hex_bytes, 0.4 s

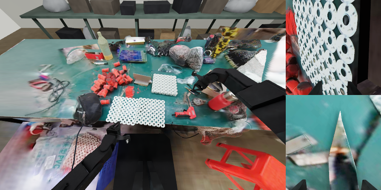R 427 526 377, -12 99 12, 71 -1 70, 52. L -164 569 101, 12 54 84, -7 84 -53, 24. Base. Camera 598, 0 86 50, 100 0 0

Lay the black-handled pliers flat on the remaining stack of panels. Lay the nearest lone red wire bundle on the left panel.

7FB8028028037FC80876A7CC7817837757ED7FAB4D800800800
